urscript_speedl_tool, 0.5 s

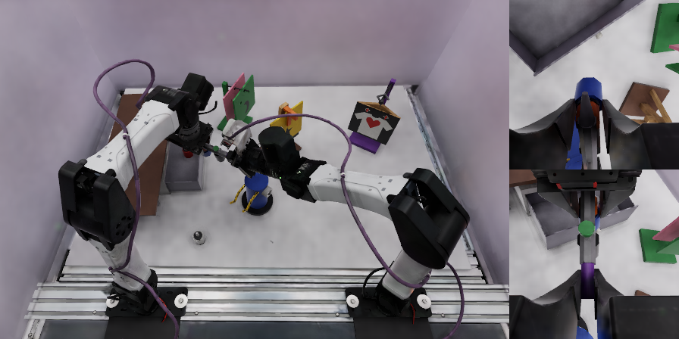R -79 654 464, -81 30 51, 44 -27 86, 13. L -166 665 511, -18 91 38, 43 -27 86, 30. Camera 827, -2 84 54, 100 3 0

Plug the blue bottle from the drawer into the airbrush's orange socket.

speedl(in_tool([-0.001, 0.001, -0.001, 0.00, 0.00, 0.00]), a=5) # right
rq_move(255) # right
speedl(in_tool([-0.001, 0.000, 0.000, 0.00, 0.00, 0.00]), a=5) # left
rq_move(255) # left
